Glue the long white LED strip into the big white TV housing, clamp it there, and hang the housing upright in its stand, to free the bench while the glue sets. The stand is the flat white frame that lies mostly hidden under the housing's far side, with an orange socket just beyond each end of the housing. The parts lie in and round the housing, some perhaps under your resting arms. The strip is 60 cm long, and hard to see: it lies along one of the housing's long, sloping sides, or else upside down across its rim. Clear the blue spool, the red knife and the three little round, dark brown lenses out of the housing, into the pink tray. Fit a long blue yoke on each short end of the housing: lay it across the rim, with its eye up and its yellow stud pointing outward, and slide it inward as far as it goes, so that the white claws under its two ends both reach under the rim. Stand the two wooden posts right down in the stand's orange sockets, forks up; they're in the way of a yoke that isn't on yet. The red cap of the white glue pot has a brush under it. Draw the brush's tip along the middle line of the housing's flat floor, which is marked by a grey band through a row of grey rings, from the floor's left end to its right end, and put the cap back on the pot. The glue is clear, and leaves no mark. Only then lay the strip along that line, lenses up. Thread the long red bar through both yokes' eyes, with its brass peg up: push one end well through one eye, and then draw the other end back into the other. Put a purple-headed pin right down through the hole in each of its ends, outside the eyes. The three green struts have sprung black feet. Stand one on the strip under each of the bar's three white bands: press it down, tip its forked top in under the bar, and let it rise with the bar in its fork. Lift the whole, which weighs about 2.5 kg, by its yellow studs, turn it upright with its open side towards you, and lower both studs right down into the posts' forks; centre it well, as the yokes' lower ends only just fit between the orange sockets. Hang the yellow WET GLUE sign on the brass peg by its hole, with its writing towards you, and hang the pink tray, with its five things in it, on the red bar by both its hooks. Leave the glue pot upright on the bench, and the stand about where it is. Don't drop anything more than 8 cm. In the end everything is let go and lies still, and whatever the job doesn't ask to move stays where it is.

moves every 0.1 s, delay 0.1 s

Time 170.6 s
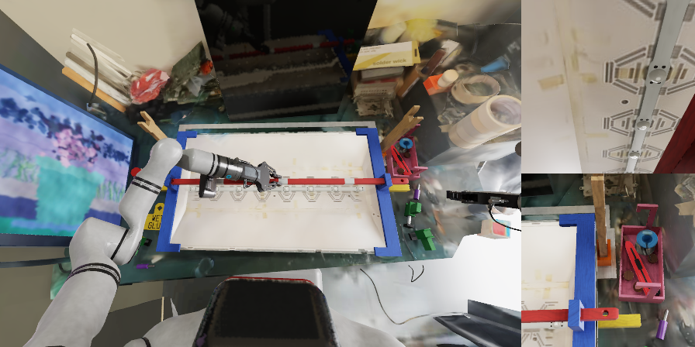C570 R608629280500594534600501497031e619564202 L505659301579561498502501600016e420608254

L482501500
L489501500
L496501500
hold
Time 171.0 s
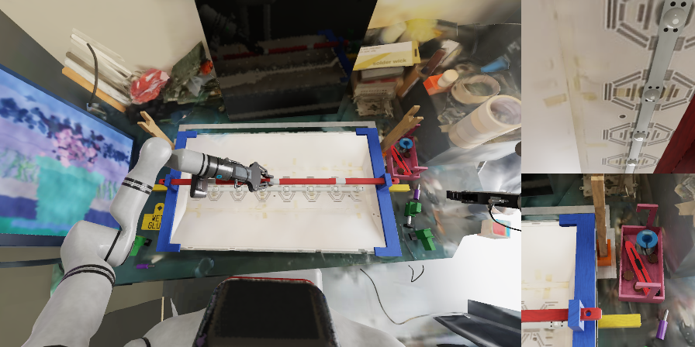C570 R608629280500594534600501497031e619564202 L500659302579561498502501600016e417607253

hold
R504515500500504500500 L500500500500500500525
R508530500500509500500 L500500500500500500525
R510548500499514500500 L500500500500500500521
R512557502499517501500 L500501500500500500505
